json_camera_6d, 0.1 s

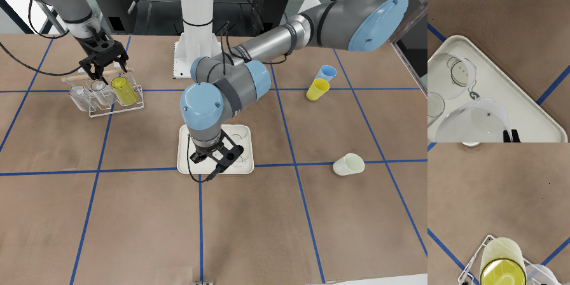R -357 -239 650, -4 41 91, -67 66 -33, 78. L -16 37 604, 2 34 94, -71 67 -23, 5. Camera 704, 5 -41 -91
{"right": {"position": [-0.357, -0.239, 0.650], "rotation": [0.740, 0.626, -0.247, -0.671, 0.664, -0.330], "gripper": 0.078}, "left": {"position": [-0.016, 0.037, 0.604], "rotation": [0.705, 0.661, -0.257, -0.709, 0.667, -0.230], "gripper": 0.005}}

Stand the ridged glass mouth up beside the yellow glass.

{"right": {"position": [-0.359, -0.238, 0.652], "rotation": [0.738, 0.629, -0.245, -0.673, 0.662, -0.329], "gripper": 0.078}, "left": {"position": [-0.013, 0.039, 0.608], "rotation": [0.707, 0.659, -0.257, -0.707, 0.670, -0.228], "gripper": 0.000}}
